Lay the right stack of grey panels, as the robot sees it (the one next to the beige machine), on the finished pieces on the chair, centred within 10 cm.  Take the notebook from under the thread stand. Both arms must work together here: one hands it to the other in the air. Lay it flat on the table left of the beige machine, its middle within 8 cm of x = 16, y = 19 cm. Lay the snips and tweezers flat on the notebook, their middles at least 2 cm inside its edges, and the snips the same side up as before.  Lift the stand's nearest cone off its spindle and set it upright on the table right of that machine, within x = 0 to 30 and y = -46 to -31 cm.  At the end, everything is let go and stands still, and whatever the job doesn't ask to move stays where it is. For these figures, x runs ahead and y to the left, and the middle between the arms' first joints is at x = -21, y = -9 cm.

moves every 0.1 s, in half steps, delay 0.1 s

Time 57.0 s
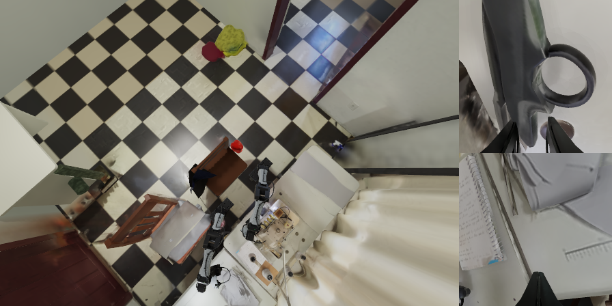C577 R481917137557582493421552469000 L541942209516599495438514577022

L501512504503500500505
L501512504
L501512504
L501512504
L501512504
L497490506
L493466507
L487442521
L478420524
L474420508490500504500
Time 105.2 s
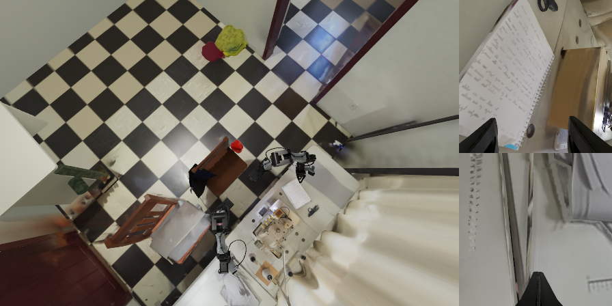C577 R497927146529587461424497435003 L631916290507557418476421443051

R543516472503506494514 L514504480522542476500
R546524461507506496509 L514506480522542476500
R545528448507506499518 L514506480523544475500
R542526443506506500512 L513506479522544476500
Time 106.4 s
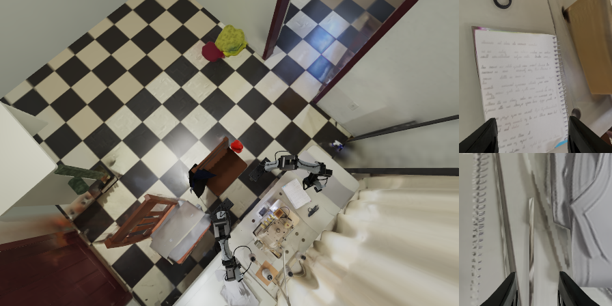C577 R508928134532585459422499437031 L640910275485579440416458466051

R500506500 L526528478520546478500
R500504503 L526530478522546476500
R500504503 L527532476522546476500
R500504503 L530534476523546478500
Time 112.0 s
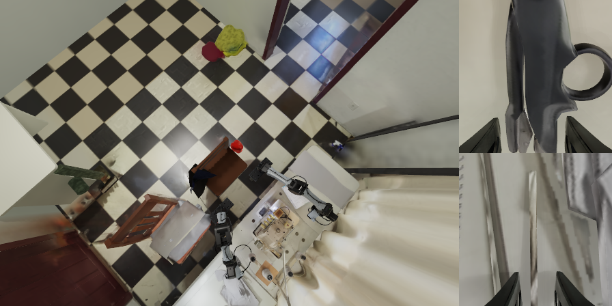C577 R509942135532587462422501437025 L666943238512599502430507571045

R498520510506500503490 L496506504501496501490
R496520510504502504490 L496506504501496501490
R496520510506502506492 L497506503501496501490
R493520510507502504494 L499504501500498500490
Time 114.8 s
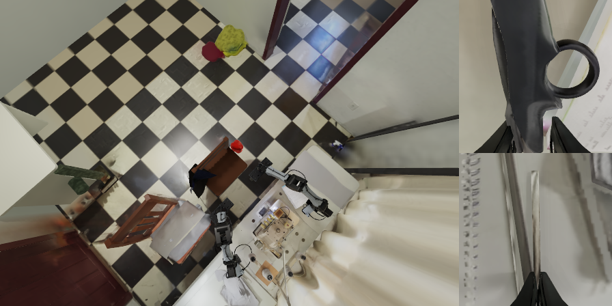C577 R508941141531591471423506437005 L653938249507600506429501570028

R493418467480502500500 L461444540492508491500
R496422462479502498500 L481444527490506490500
R499418459476500495500 L490444521490506490500
R499416459476500495500 L493444518490506490500
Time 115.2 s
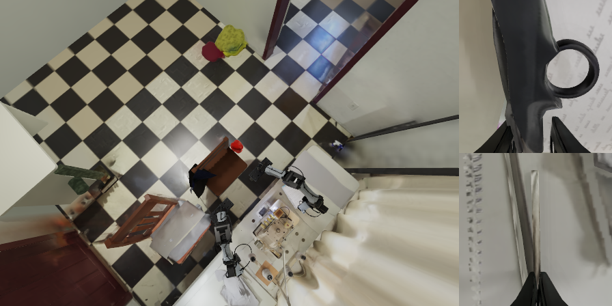C577 R507940143529592474422506437005 L646938255507600507431500572028

R501414458476500495500 L491444520490506490500
R501416458476500495500 L496444515489504489500
R501418458476500495500 L500444514489504489500
R499420459476500495500 L498446513489504489500
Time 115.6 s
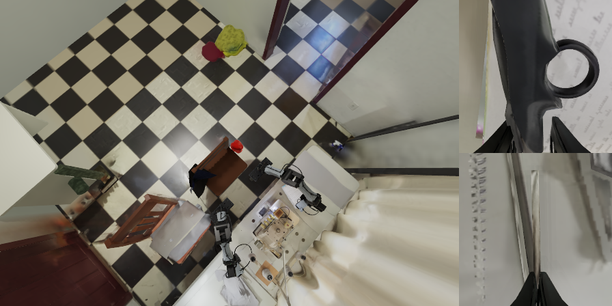C577 R507939143529592474422506438005 L642937258507600507432500573028

R501420458476500495500 L500448511489504489500
R501420458476500495500 L500448511489504489500
R498420458475500497500 L501448510490504490500
R499422459475500497500 L506448506490504490500
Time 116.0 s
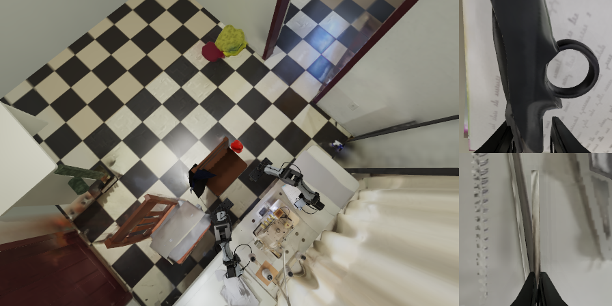C577 R507938143529592474422506438005 L640937260507600506432500574028

R499424459476500495500 L511450503490502490500
R499428459476500495500 L511452503490502490500
R499428459476500495500 L513450502490502490500
R499428459476500495500 L511450500490502490500
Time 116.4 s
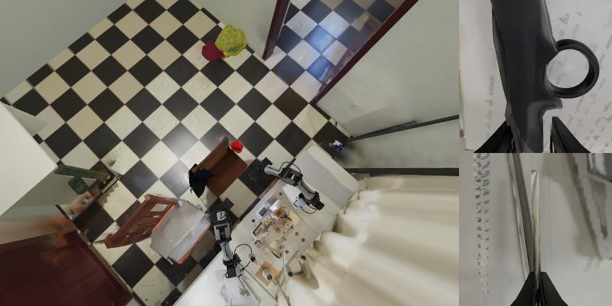C577 R507936143529592473422506437005 L640937260507600506433500574028

R499438465480500497500 L511450500489502489500
R499462479487500498500 L510456499490502490500
R499488493 L507470499493502493500
L503488497
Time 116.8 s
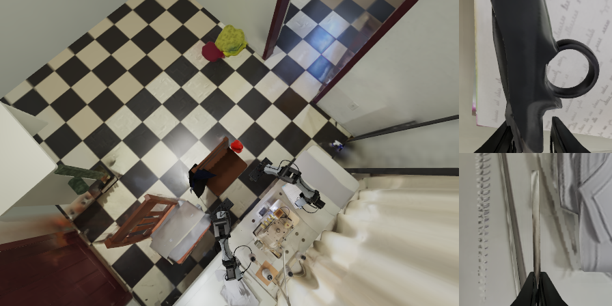C577 R507928138530588464422501437005 L641932261512599503433506574028

hold
hold
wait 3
L501518504
L504534507
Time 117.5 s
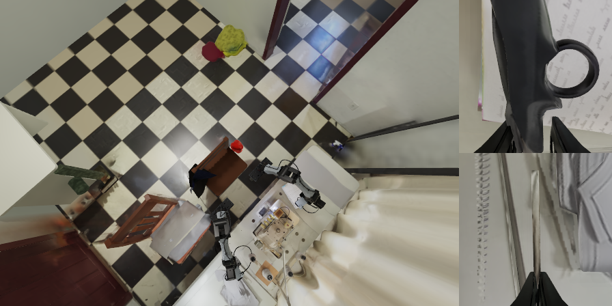C577 R507928138530588464422501437005 L641931260513599501434507575028

L500538511
L498538510
L497536506
L496536504503500506500
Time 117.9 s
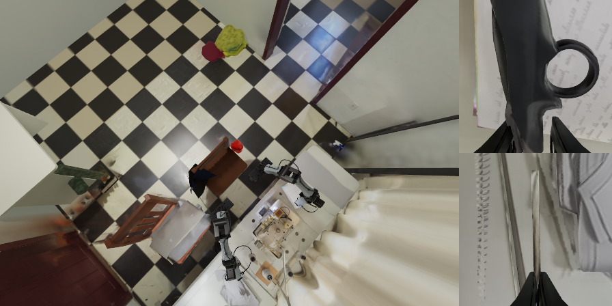C577 R507928138530588464422501437005 L642935261515599500434510574028

L493534504504500507500
L493530504504500507500
L493528504504500507520
L493528504504500507520
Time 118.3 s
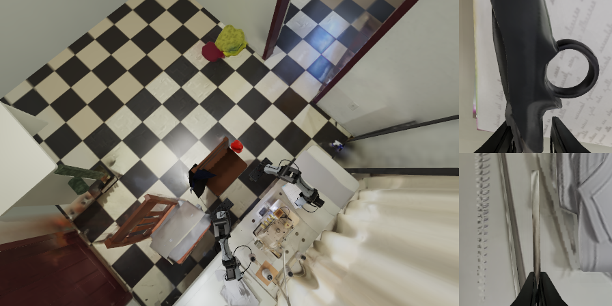C577 R507928138530588464422501437005 L643935261515599499434511574031

L493528504506500506511
L493530504506500506500
L493526507506500506500
L494518506504500504500
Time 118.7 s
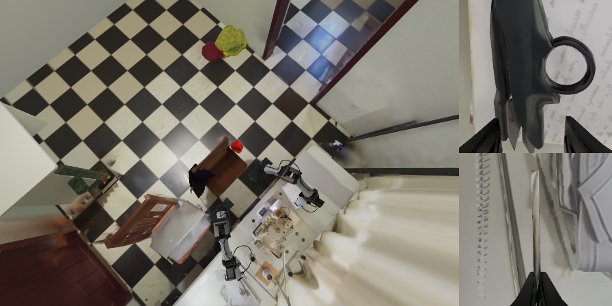C577 R507928138530588464422501437005 L642937261514599500434509574046

R486484520 L496512504
R471466539 L496510504
R473466538 L496510504
R472466546497492497500 L496510504
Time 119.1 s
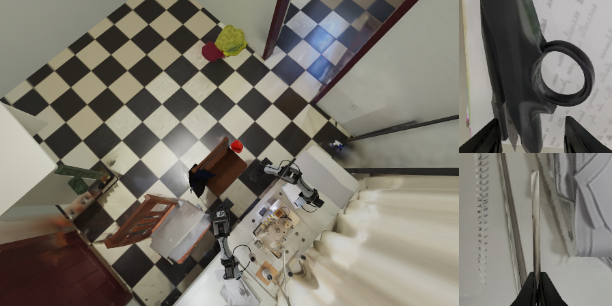C577 R504925141529589464421501438005 L642937261514599500433509574046

R471476562501486499500 L496510504
R469484569504486499500 L496510504
R474480567499482499500 L494492503
R472484575499478496500 L491474503
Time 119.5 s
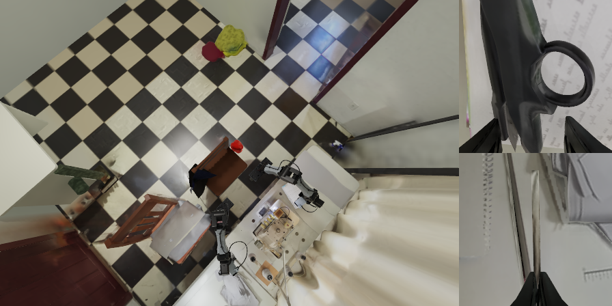C577 R497920149529589465423500437005 L642937261514599500433509574046

R469488583500474497500 L493456501
R484492558499478496500 L496456499
R496492559499476496500 L503438492497500494500
R502494574500474494500 L507420487494500491500
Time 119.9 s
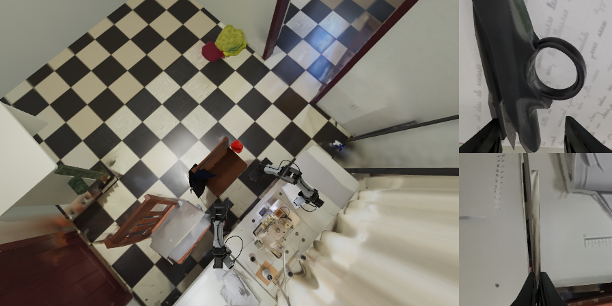C577 R491917159532589466428500431005 L639937263508600504433503574046

R500494581501474496500 L514408483492500489500
R516492579497474497500 L533406493488488481500
R530496582499472496500 L545408509485476479500
R534500584500474494500 L546410519483470477500
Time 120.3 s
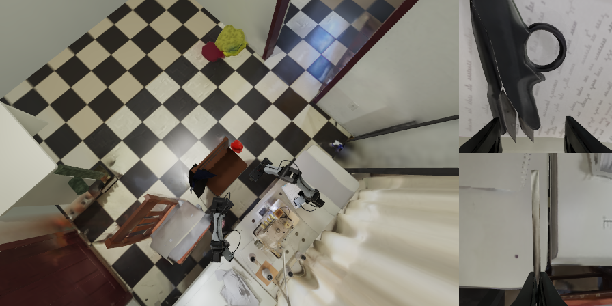C577 R490915171535589470435500424005 L638934265504600507432498573046

R544500580500474494500 L552406528482464476500
R554502579501474496500 L549406528482464476500
R560504582503476494500 L545406529483462477500
R543506561504484496500 L538414516485472479500
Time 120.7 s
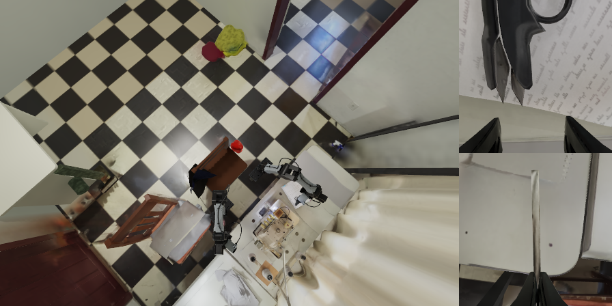C577 R496914184538588473445498417005 L642930272506600506421501561046

R540508561507488496500 L537414515483472477500
R544510569509488497500 L538412519483470477500
R550512583509486497500 L539408529482466476500
R532510558507494499500 L535414519483472477500
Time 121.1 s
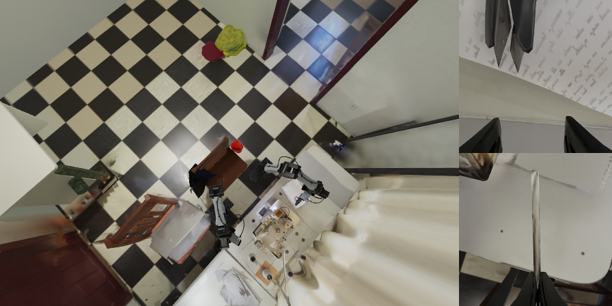C577 R504913194543587476455497411005 L645928277507600506413503550046

R529512558510496502500 L532414519483472477500
R534514564511494503500 L529414522483470477500
R541516577511492503500 L532410530483466477500
R525516554510500504500 L528414520486472477500
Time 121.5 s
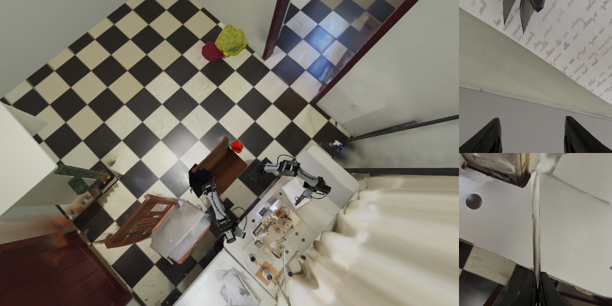C577 R511912204547586479465497406005 L647925283508600505407506537046

R523516553510504504500 L528416520486472477500
R529516558508502506500 L529414524485470476500
R537514567506498503500 L531410534485464476500
R522512540506506503500 L527412524486472474500
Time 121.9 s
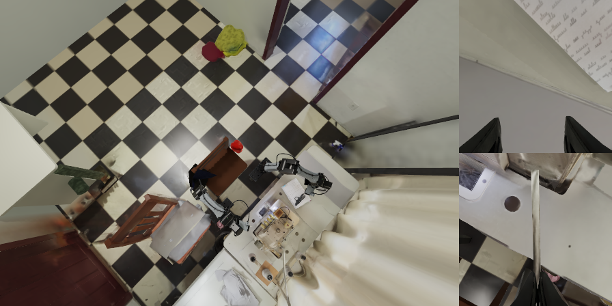C577 R518912215549586486475499403005 L649922290509599505403508524046

R522514537506508503500 L524412522486472474500
R533514543501504501500 L524412527486470474500
R543514559501496501500 L525412537486466474500
R525518537503504506500 L522418526488472476500
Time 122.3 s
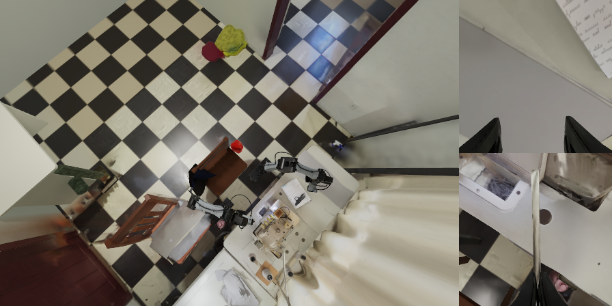C577 R525912225553585491483500401005 L650919296511599504401511510046

R526518533503506506500 L518418524488472476500
R538516539500502503500 L515416527488470476500
R549516553499494501500 L515412538488466476500
R532514533 L515418527489472477500
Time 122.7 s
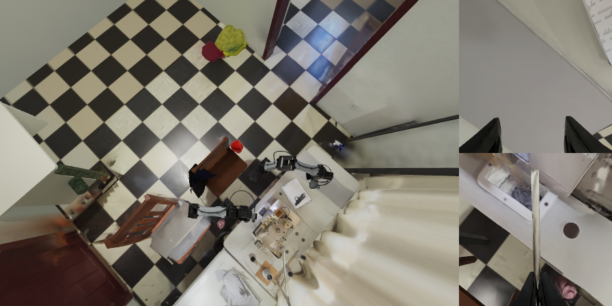C577 R532913233553584496489502401005 L651916302513599504401513495046

R535510533497500503500 L515418527488472476500
R546506539497496497500 L515416530489470474500
R561504552497490497500 L514410540488466473500
R545496535 L514414526491474473500
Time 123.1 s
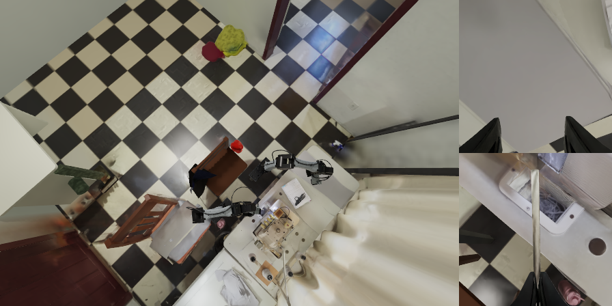C577 R539916241553585499495501400004 L651914308513599504403514481046

R548494535 L512416527492472474500
R559492540499502496500 L509416530492470474500
R573494552 L509414541491464473500
R550496535499504496500 L511414528491472473500
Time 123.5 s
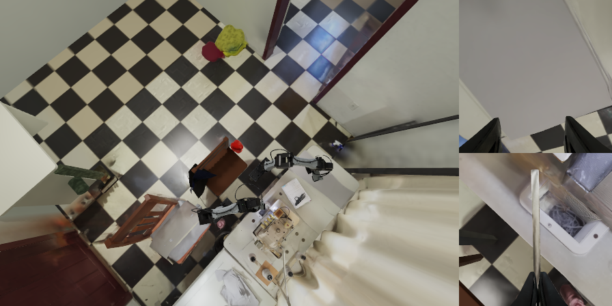C577 R547918248551586500499501400004 L650912314514599505407515468046

R550498535499506496500 L508416528492474474500
R560498539499506496500 L507416530492472474500
R574502551 L505412540492466472500
R555500536 L508414528495472472500
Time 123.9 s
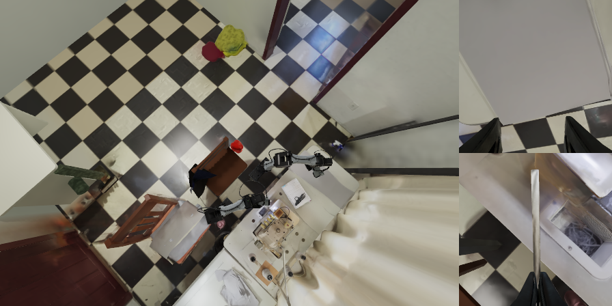C577 R556919255552586501500501400004 L649909320515599505412516455046

R553500535499504496500 L505414528495472472500
R563500542 L502416531493470473500
R576504552499500496500 L501412541493466473500
R553506538 L502416528495474472500
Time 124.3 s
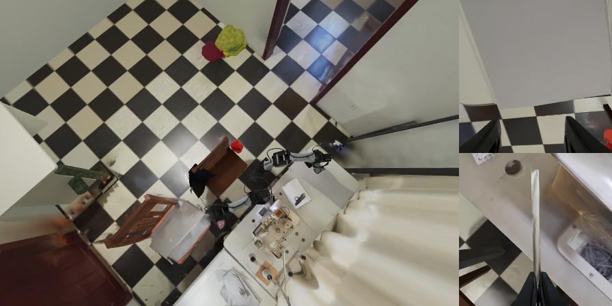C577 R565921261552585501500501400004 L648907326517598506420517442046

R555506536 L501414527496472470500
R564506541 L498414530495470472500
R580508551 L494416540495464472500
R555506536 L497422528496474473500
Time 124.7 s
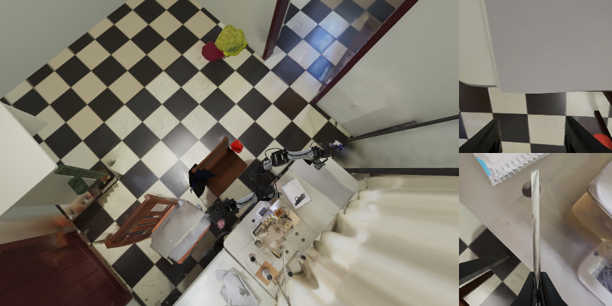C577 R574923267552586501501501400004 L647904332519598507429518432046

R558508531 L495420527496472473500
R569508531 L492420530496470473500
R583514537 L487418538496466473500
R584518530497508500500 L485414539498464472500
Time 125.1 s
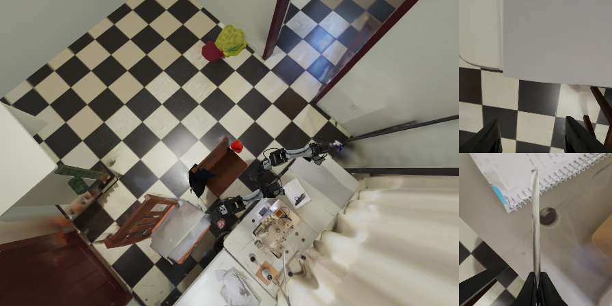C577 R584925273552585501501501400004 L644901338520598508440519422046

R585518521497512503500 L484414538499462470500
R587518515499516504500 L484414538499462470500
R589520508499518504500 L481416538499462470500
R591522499497520503500 L480418536498462472500
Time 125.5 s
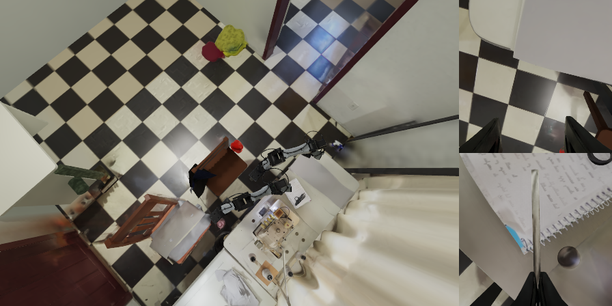C577 R598927278550587500498501400004 L641898345522597510456519412046

R586522491497522503500 L478420532499466473500
R564518491499518501500 L487424521500474475500
R554518492497516500500 L490424518502476473500
R548516492497514500500 L491424514502478473500
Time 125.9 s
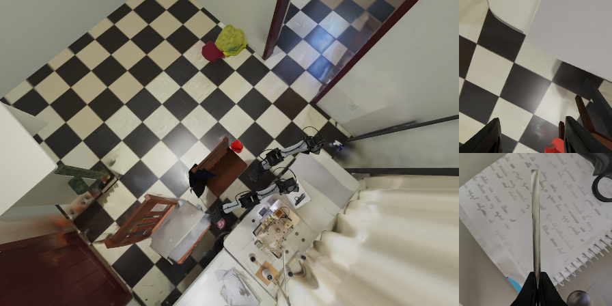C577 R610930278548588496490501400004 L637896350523597512471518406046

R550518494497514500500 L490424515503480475500
R541520491497512503500 L491426511503482475500
R533520491497512503500 L494428511505484476500
R527518491496510501500 L494428508506486475500
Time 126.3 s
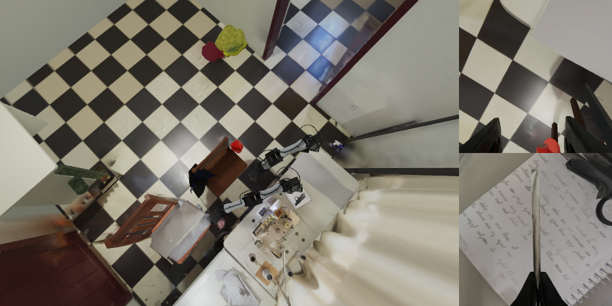C577 R617931279547588495486501401005 L635894353523596513480518404046

R524516493497510500500 L496428507506488475500
R523516492496508501500 L497428506507490476500
R521518490496508501500 L497432506506490477500
R523520489496508501500 L496434507506490477500
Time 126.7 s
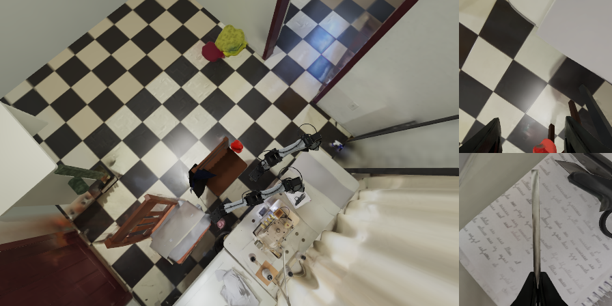C577 R620931279546588494484502401005 L634893354524596514484518403046

R516520490496508501500 L497434506506490477500
R510518490496508501500 L499434501506492477500
R506516492496506501500 L501434499507494479500
R506514492496506501500 L501436499507496479500
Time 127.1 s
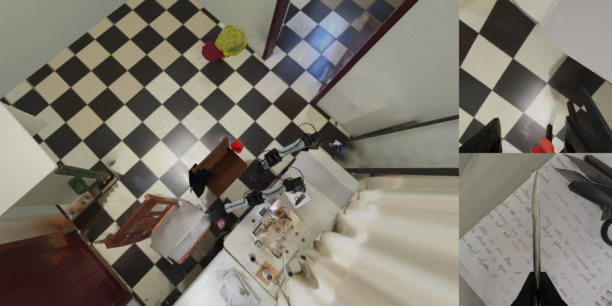C577 R622932279546589494483501401005 L634893355524596514487518402046

R503516492496506501500 L501436499507496479500
R503520492496506501500 L501436499507496479500
R502518493496504501500 L501444499506498483500
R500512494 L499464499503498489500
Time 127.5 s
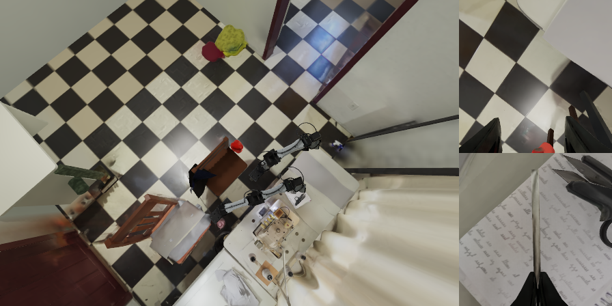C577 R623933278545589492482500402005 L634888355530594516489520403046

L500488500
R501496499
R503496500
R501496501
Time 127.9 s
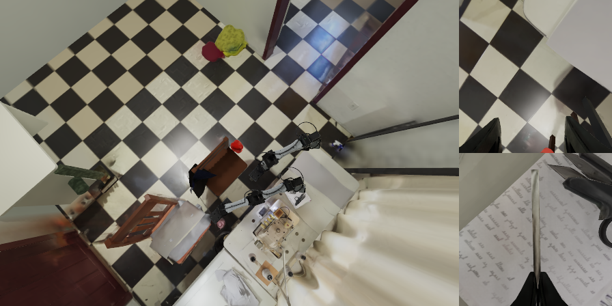C577 R623934277545589490481499402005 L634885355533593517491522403046

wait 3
R501506504501502499500
R504514507501504499500
R503524509500506500500
R500534511500506503500
R501538513500506503500
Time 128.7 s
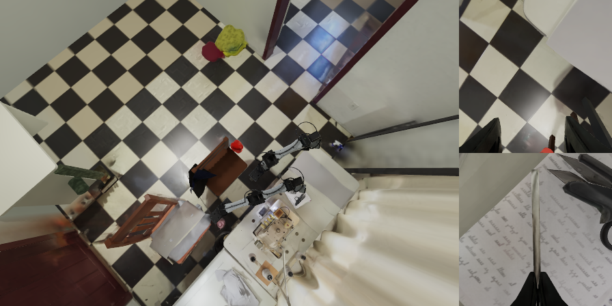C577 R624935277546588490479500402005 L634885355533593517491522403046

R503536514499506501500
R500522511
R497512511
R494512514499500501519
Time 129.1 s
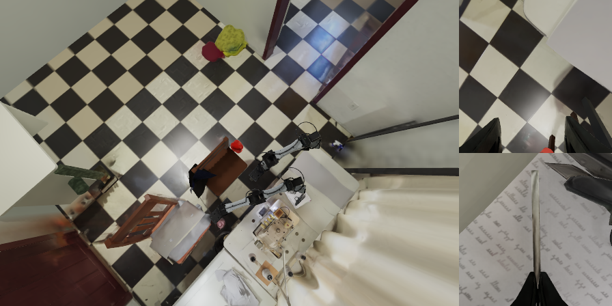C577 R625939277545588488475500403005 L634885355533593517491522403046

R494512514499500501519
R494512514500498503511
R494510514
R493510510
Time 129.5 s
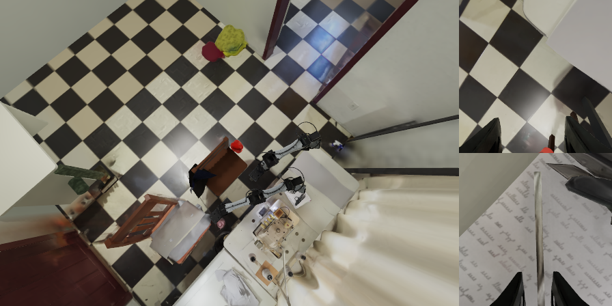C577 R625939278546588487474500403023 L634885355533593517491521403046

R493510507
R472482511499498496500
R450454515497498489500
R422430509495496486500
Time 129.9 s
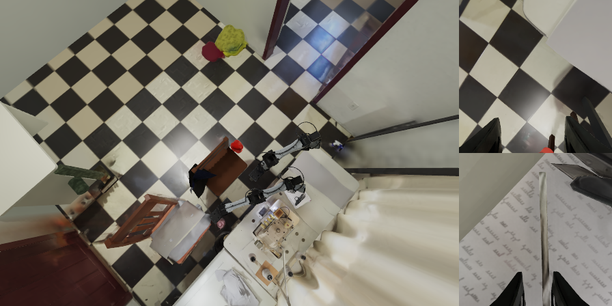C577 R624939279548587487474500403023 L634885355533593517491521403046

R409408501496494484500
R418396482497492480510
R430394465500492480510
R431404458497490483500
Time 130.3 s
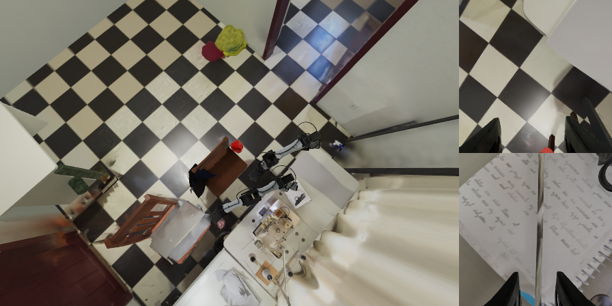C577 R609932281552585488479500402030 L634885355533593517491521403046

R450430465497490489500
R447438468496488490506
R440440467497486489506
R427434462497484489500
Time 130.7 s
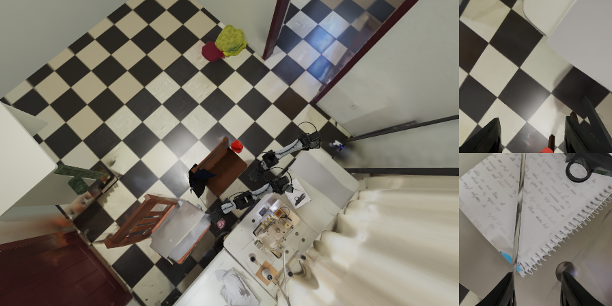C577 R599925276556582490483500401037 L634885355533593517491521403046

R448434472499486487500
R448436472502486487507
R440444469502484490507
R426444461500482492500
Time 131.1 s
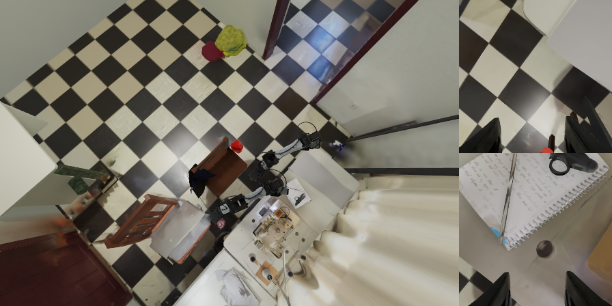C577 R590919272560580492489499401043 L634885355533593517491521403046

R449446474503484489500
R450448468502486487506
R443454458502488490506
R429452449500490492500
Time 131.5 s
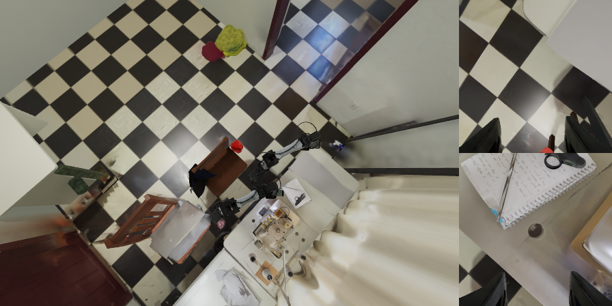C577 R580913268563578497495499400049 L634885355533593517491521403046

R450456462500492492500
R450460460500498492506
R441470451499506496506
R429466438499510496500
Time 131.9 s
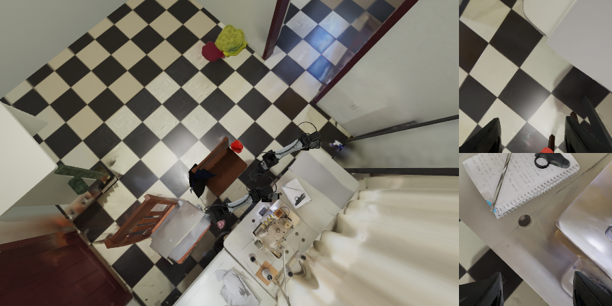C577 R572907263565576498497499400054 L634885355533593517491521403046

R453464451500510492500
R454464444500514489507
R447472434499518493507
R435468424499520493500
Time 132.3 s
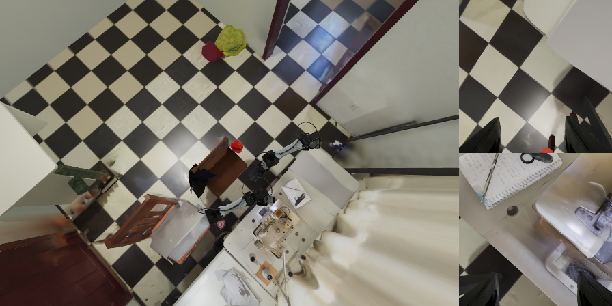C577 R564902257566575495494499400061 L634885355533593517491521403046

R456468440499518490500
R456470440499516490506
R447478434499518493506
R438474424497520491500
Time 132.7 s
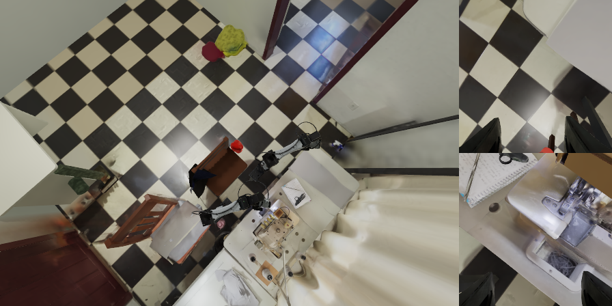C577 R556897248567573490487499401066 L634885355533593517491521403046

R454474441499516490500
R454478441497516491506
R447482437497516494506
R439476428497518494500
